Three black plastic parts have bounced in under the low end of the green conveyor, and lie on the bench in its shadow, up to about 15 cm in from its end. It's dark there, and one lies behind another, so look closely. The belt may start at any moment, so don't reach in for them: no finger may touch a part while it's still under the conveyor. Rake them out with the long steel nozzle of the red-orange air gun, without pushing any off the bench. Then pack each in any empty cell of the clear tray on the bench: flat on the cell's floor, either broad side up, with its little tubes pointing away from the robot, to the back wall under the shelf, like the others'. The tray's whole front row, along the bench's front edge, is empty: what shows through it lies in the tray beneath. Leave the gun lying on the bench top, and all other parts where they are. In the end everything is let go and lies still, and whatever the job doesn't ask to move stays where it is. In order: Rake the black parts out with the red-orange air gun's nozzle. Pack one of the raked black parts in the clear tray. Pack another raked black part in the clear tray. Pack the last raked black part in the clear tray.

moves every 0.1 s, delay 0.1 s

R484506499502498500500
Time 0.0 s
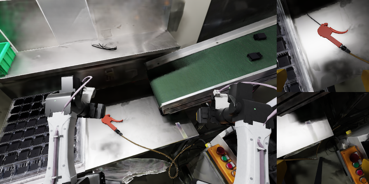C550 R583637327504590544600499493094 L445636336502590544600501495094

R469511499504496501500
R446517496507493501493
R435518494510494501493
R429521491510495502492
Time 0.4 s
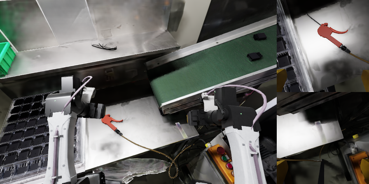C550 R574642328500588547600500501091 L445636336502590544600501495094

R431523492509497503495
R434527495509498503493
R436528497510498503495
R438531498511496503493
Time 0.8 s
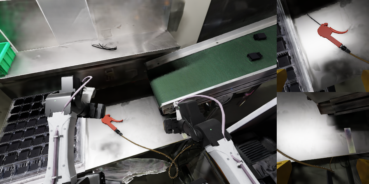C550 R542652327488582556598501520080 L445636336502590544600501495094

R438532499511494504495
R440536500510491503492
R441540501509488502494
R445542501509485502492
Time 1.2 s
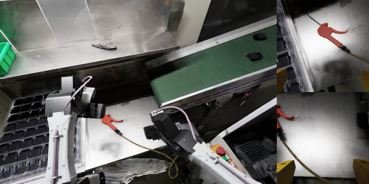C550 R518663328474572564594504534070 L445636336502590544600501495094

R447542501509483502495
R450543500508481501493
R449544498507478500495
R449545496507476500493
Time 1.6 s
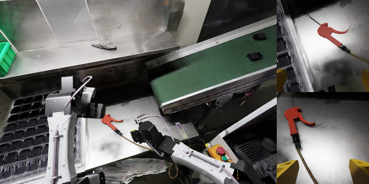C550 R502674331460562567588505547062 L445636336502590544600501495094

R447544495508475500495
R452541493507476499494
R456538492506478499500
R472524491504484499500
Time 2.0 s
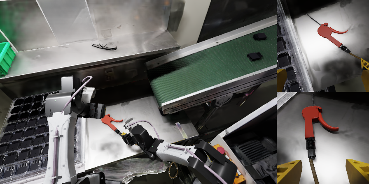C550 R484689334442553562574502567053 L445636336502590544600501495094

R484511491502489499500
R491498494502494500500
R492495496502496501500
R493496497502497501500
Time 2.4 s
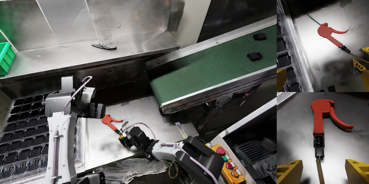C550 R480695333438554557568500573052 L445636336502590544600501495094

R493496497502497501500
R495497497
R497498499
R498498500
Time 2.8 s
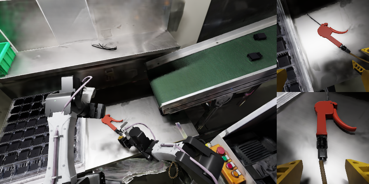C550 R479694332437553556566500575052 L445636336502590544600501495094

R499499500
R499499501
hold
hold
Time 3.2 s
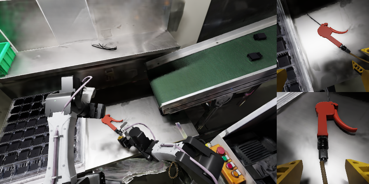C550 R479694332436553556566499575052 L445636336502590544600501495094

hold
R490509507
R481519514
R475529519
R473532520
R479525516
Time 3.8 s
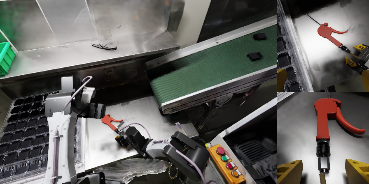C550 R473702337436553556566499575052 L445636336502590544600501495094

R486519511
R493508506
R496502504
R497497503
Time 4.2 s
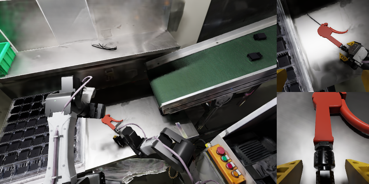C550 R469709340437554556566499575052 L445636336502590544600501495094

R497497503
R498498503
R498499502
hold
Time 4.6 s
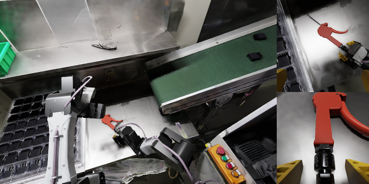C550 R468708340436553556566500575052 L445636336502590544600501495094

hold
hold
hold
R501500501500500500460
R501500501500500500460
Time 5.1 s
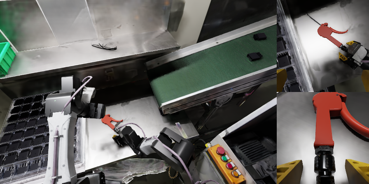C550 R468708340436553556566500575052 L445636336502590544600501495094

R501500501500500500469
R501500501500500500477
R501500500500500500477
R501500500500500500477
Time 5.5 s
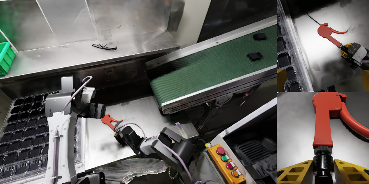C550 R468708340436553556566499575024 L445636336502590544600501495094

R499485502502500503490
R497469503504500506490
R519458509505500507490
R541447514507500508490
R568452515508500507490
R583465513508501504490
R588485497506499500490
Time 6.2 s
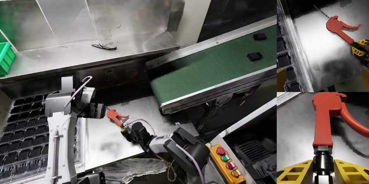C550 R482698344434546559567500574024 L445636336502590544600501495094

R586493484506497499490
R582493476507497500490
R579493472508498500490
R578496473507502500490
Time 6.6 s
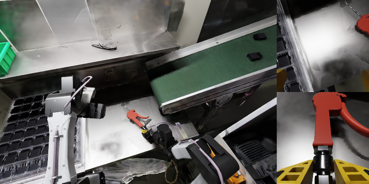C550 R514699340438547563571498571024 L445636336502590544600501495094

R578499475507506500490
R577501485505514500490
R575502493503519500490
R567504497501520500490
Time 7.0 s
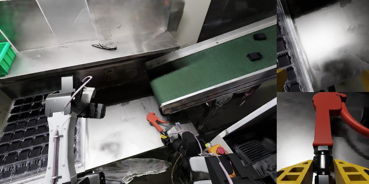C550 R542700334450545574581496558024 L445636336502590544600501495094

R561507496499520500490
R545510493497515500490
R534511492496512501490
R517508492497506501490
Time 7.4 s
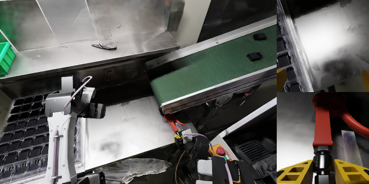C550 R563703334469547583593497536024 L445636336502590544600501495094

R506507492
R499504492
R498503492
R498503493
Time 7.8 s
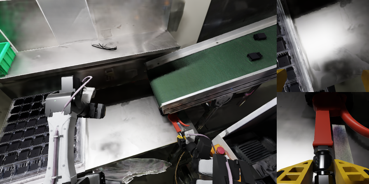C550 R566704334472548583594498533024 L445636336502590544600501495094

R498502493
R499501495
R500498498
R500497500
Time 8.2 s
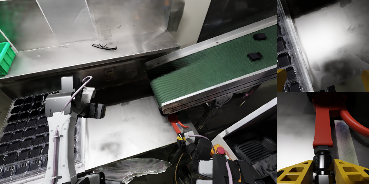C550 R565705332472549582594499533024 L445636336502590544600501495094

R500497501
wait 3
R500505498498500500490
R499510496496500501490
R499510496496500501490
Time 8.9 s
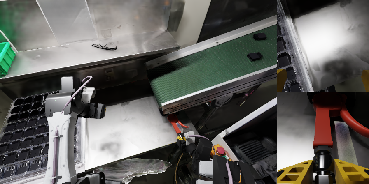C550 R565705332471549583594499533024 L445636336502590544600501495094

R499509497496500501490
R494506498498498501490
R489505498498496501490
R481505496498493501490
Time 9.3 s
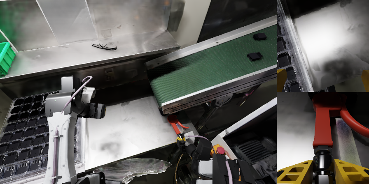C550 R565706331471550582594500533024 L445636336502590544600501495094

R473504495498490500490
R466505493498487500490
R463504492498485500490
R461504489498485500490
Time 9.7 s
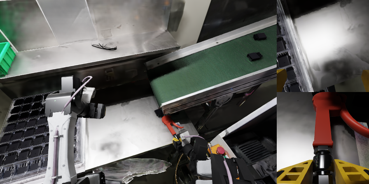C550 R557706331462550578590500544024 L445636336502590544600501495094

R461504488498484500490
R462504486498484500490
R463504485498484500490
R462504482498484500490
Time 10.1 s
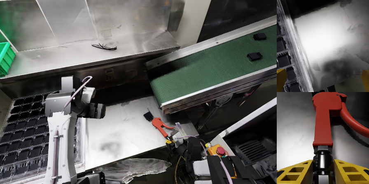C550 R545706328450550570581500558024 L445636336502590544600501495094

R462504481498484500490
R464504479498484500490
R466504478498484500490
R467504476498484500490
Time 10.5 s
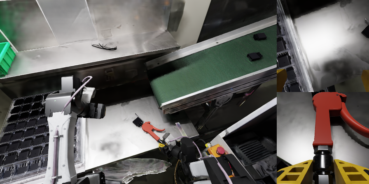C550 R534706323438550560569500572024 L445636336502590544600501495094

R466504474498484499490
R467504473498484499490
R470504472498484499490
R475504475498486499490
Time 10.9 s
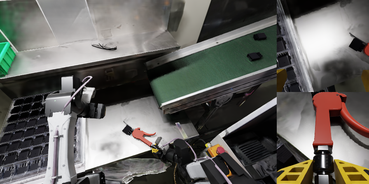C550 R523706315428550548555500583024 L445636336502590544600501495094

R477504476499487499490
R487491492503494502490
R497479508508501504490
R515479526508511504490
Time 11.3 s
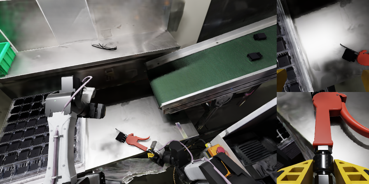C550 R517705311423549540546499589024 L445636336502590544600501495094

R529486536505519503490
R543497540501525501490
R548500539500527500490
R554503535498528500490
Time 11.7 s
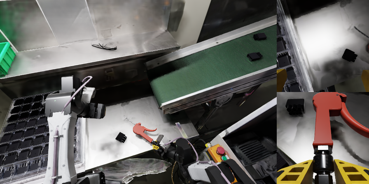C550 R525700320428543555559494581024 L445636336502590544600501495094

R557504532497528500490
R561505527497528500490
R562505524497528500490
R564505518497528501490
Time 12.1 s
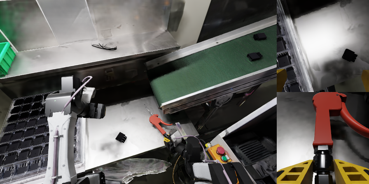C550 R546700330451543576582494556024 L445636336502590544600501495094

R565506514497528501490
R563507508496526501490
R560509503496525501490
R547512498495520502490
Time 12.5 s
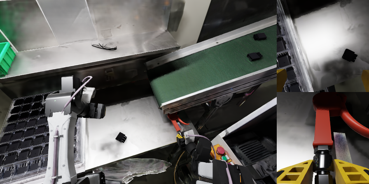C550 R567700334475543587595494530024 L445636336502590544600501495094

R534516496493515503490
R518513496494509503490
R509509498496505502490
R504507499497503502490
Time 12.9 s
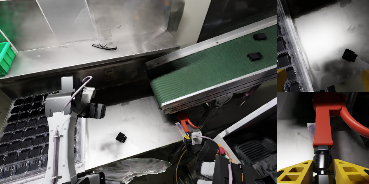C550 R576703333487546588599496517024 L445636336502590544600501495094

R503507499497503502490
R503506500497503502490
R503504500498503501490
R503503500498502501490
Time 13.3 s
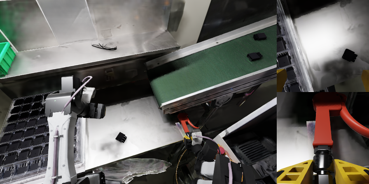C550 R577704332487547587599497516024 L445636336502590544600501495094

R502502500
hold
hold
hold
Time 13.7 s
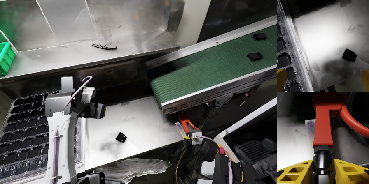C550 R577704332488548587599498515024 L445636336502590544600501495094

hold
R501499502
R501499502
R501498502
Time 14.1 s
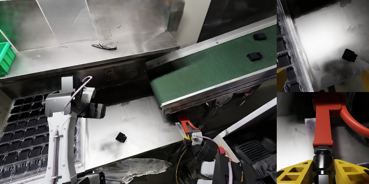C550 R577705332488549587599499514024 L445636336502590544600501495094

R501497502
R500497502
R501496503
R501496503
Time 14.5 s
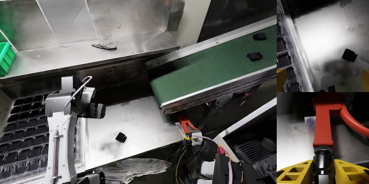C550 R577705332488549586599499514024 L445636336502590544600501495094

R500496503
R500497502
R500498501
R500498501
R500498501
hold
R499504499499500501490
R498509497497500501490
R492511497496498502490
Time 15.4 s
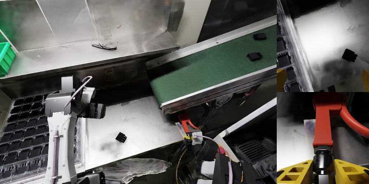C550 R577704333488548587599498514024 L445636336502590544600501495094

R486511497495496502490
R479507498497493501490
R473506498497490501490
R467506497497488501490
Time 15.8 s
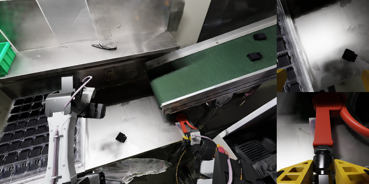C550 R574705333484549586598499518024 L445636336502590544600501495094

R462506496497486501490
R459506494497484501490
R459506492497484500490
R459506490497484500490
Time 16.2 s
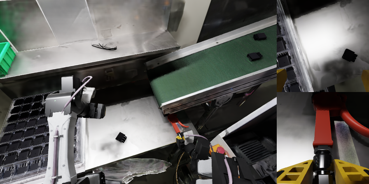C550 R565705333473549583595499531024 L445636336502590544600501495094

R458505488497484500490
R460505487498484500490
R461504486498484500490
R462504484498485500490
